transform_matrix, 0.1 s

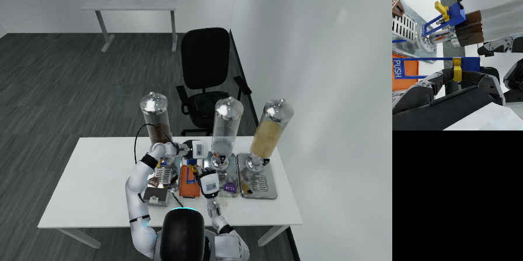R 353 -13 249, 78 58 -26, 35 -5 93, 11, tips 11 118 166, 7 150 173, -1 112 104, -22 117 102, -41 127 102. L 401 -7 289, 21 22 -95, 26 -95 -16, 61, tips 13 97 166, 19 180 178, 17 112 102, 38 117 97, 57 126 94. Camera -128 -36 1108, 65 2 -76, 4 -100 0
right matrix: -0.524 0.351 0.776 0.353 0.816 -0.055 0.576 -0.013 0.244 0.935 -0.257 0.249; gripper: 0.011; thumb: 0.011 0.118 0.166; index: 0.007 0.150 0.173; middle: -0.001 0.112 0.104; ring: -0.022 0.117 0.102; little: -0.041 0.127 0.102
left matrix: 0.943 0.260 0.210 0.401 0.213 -0.952 0.219 -0.007 0.257 -0.162 -0.953 0.289; gripper: 0.061; thumb: 0.013 0.097 0.166; index: 0.019 0.180 0.178; middle: 0.017 0.112 0.102; ring: 0.038 0.117 0.097; little: 0.057 0.126 0.094

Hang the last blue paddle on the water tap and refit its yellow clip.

right matrix: -0.524 0.352 0.775 0.353 0.816 -0.054 0.576 -0.013 0.244 0.934 -0.259 0.249; gripper: 0.000
left matrix: 0.941 0.262 0.216 0.404 0.211 -0.949 0.234 -0.003 0.266 -0.175 -0.948 0.277; gripper: 0.068; index: 0.019 0.179 0.178; little: 0.057 0.126 0.093
